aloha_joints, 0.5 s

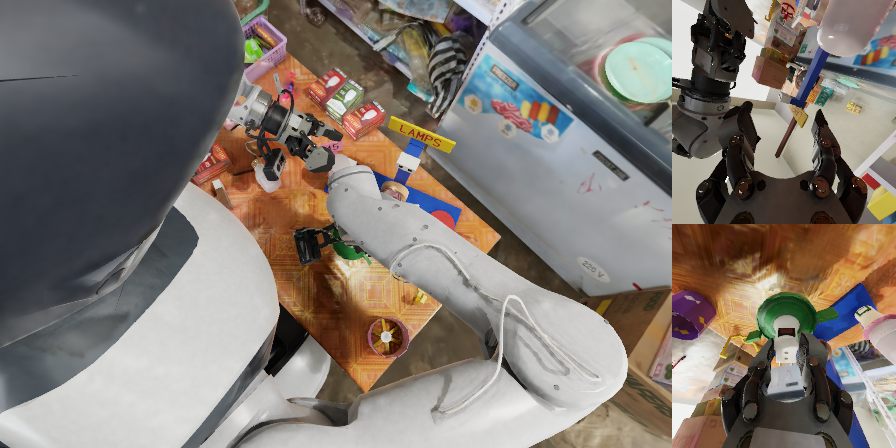R joints 15 -63 -28 -116 -43 -51 51, 299 -71 159, 6 1 -100, 50 87 3, 33. L joints 14 -22 11 -120 -175 10 -2, 371 63 272, 37 -87 -33, 79 48 -39, 73. Camera 128 -177 925, 20 19 -96, 71 -71 1
[0.244, -0.382, 0.185, -2.092, -3.060, 0.173, -0.032, 0.60, 0.263, -1.104, -0.489, -2.023, -0.749, -0.890, 0.895, 0.27]

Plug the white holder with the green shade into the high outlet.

[0.244, -0.382, 0.185, -2.092, -3.060, 0.173, -0.032, 0.61, 0.631, -1.076, -0.657, -2.094, -1.370, -1.002, 0.111, 0.00]
